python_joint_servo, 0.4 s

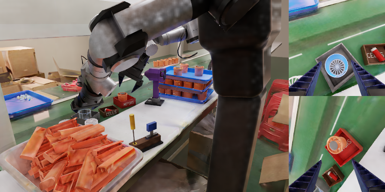R joints -74 -27 70 -69 -44 62 41, 540 -38 98, 50 0 -86, -78 -44 -45, 74. L joints -49 57 -70 -77 21 18 31, 554 241 61, 72 -23 -65, -33 -94 -3, 74. Camera -192 761 439, 57 -75 -34, -80 -60 -1
right.servo_j([-1.295, -0.468, 1.224, -1.203, -0.774, 1.078, 0.717])
right.gripper.move(0.074)
left.servo_j([-0.861, 0.989, -1.216, -1.340, 0.369, 0.312, 0.545])
left.gripper.move(0.074)

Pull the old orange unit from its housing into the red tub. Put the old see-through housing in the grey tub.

right.servo_j([-1.362, -0.574, 1.171, -1.431, -0.829, 1.234, 0.769])
left.servo_j([-0.895, 1.130, -1.212, -1.547, 0.429, 0.396, 0.533])
